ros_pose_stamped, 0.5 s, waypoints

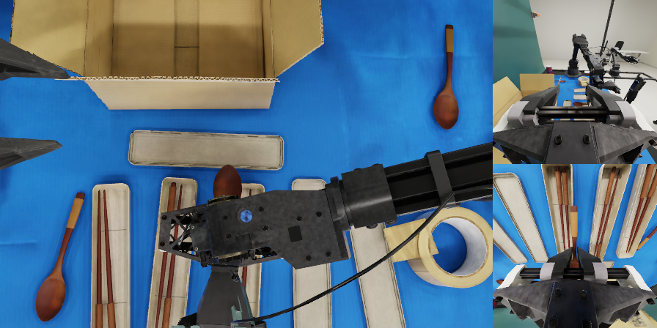R -102 28 71, 1 4 -100, 4 100 4, 6. L -3 180 298, -1 -100 -1, -100 1 3, 61. Camera -135 12 681, 21 -2 -98, 1 -100 2
right_pose: {position: {x: -0.1017, y: 0.0282, z: 0.0705}, orientation: {x: 0.020, y: 1.000, z: 0.022, w: 0.003}}
right_gripper: {position: 0.0058}
left_pose: {position: {x: -0.0030, y: 0.1796, z: 0.2984}, orientation: {x: 0.510, y: -0.497, z: 0.485, w: 0.507}}
left_gripper: {position: 0.0606}

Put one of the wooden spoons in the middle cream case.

right_pose: {position: {x: -0.1315, y: 0.0807, z: 0.0755}, orientation: {x: 0.024, y: 0.999, z: 0.035, w: -0.002}}
right_gripper: {position: 0.0000}
left_pose: {position: {x: -0.0031, y: 0.1794, z: 0.2985}, orientation: {x: 0.510, y: -0.497, z: 0.485, w: 0.508}}
